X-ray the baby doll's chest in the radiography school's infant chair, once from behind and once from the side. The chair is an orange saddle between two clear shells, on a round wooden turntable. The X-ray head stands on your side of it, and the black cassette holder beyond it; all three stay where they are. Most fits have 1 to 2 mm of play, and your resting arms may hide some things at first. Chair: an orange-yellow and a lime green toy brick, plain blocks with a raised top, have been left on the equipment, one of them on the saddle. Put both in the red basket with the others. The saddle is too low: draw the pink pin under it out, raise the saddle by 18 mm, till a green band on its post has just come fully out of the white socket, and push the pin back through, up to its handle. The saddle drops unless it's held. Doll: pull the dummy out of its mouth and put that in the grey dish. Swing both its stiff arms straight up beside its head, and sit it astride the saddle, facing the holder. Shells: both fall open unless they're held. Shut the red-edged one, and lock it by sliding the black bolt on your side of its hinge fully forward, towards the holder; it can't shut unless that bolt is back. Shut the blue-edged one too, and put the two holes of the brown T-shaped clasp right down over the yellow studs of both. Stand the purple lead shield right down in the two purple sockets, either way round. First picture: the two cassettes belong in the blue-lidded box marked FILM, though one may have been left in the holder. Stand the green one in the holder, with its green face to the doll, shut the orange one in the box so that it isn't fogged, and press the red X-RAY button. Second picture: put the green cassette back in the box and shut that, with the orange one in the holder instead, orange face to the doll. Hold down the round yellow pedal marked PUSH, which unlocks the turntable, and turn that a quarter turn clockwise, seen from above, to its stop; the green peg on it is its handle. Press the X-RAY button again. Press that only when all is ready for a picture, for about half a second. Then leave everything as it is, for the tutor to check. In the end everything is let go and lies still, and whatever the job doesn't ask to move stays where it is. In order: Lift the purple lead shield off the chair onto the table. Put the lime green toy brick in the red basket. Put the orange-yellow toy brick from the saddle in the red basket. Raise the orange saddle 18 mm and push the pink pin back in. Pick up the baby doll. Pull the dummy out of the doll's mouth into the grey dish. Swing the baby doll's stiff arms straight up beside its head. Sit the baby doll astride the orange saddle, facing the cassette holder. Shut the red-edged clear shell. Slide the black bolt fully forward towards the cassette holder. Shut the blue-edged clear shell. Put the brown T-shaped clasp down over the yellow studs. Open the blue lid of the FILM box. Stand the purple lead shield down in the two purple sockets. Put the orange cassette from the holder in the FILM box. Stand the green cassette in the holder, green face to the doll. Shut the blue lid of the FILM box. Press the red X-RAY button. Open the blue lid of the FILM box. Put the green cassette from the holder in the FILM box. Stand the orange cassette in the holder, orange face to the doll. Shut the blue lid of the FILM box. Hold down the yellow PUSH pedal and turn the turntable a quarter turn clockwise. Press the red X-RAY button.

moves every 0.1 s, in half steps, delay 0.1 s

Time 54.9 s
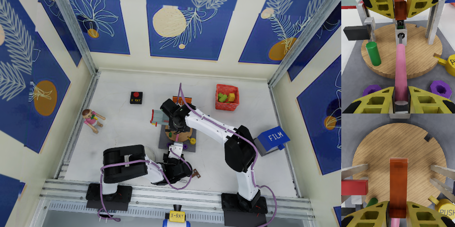C559 R512717361504595530600499490014 L509726342515535593599502484011

L510502527500492500490
L508502527502492500490
L508504527502490502490
L510504529504490502490
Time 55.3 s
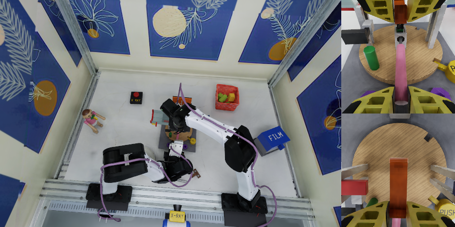C559 R512717361504595530600499490014 L510725344514536592599500485011

L510504529504490502490
L508504529504490502490
L508504529504490502490
L508504529504490502490
